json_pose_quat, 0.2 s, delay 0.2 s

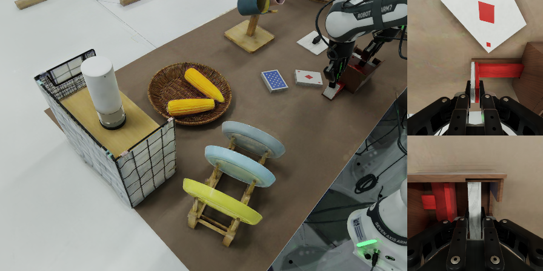R 349 -95 64, 0 1 -100, -7 -100 -1, 18. L 372 102 66, -30 1 -95, -6 -100 1, 14. Camera 246 960 732, 35 -45 -82, -72 -69 7
{"right": {"position": [0.349, -0.095, 0.064], "rotation": [0.004, -0.999, 0.035, -0.002], "gripper": 0.018}, "left": {"position": [0.372, 0.102, 0.066], "rotation": [0.001, 0.988, -0.029, -0.153], "gripper": 0.014}}

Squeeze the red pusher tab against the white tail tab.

{"right": {"position": [0.350, -0.096, 0.064], "rotation": [0.004, -0.999, 0.034, -0.003], "gripper": 0.034}, "left": {"position": [0.368, 0.103, 0.064], "rotation": [-0.003, 0.987, -0.022, -0.158], "gripper": 0.000}}
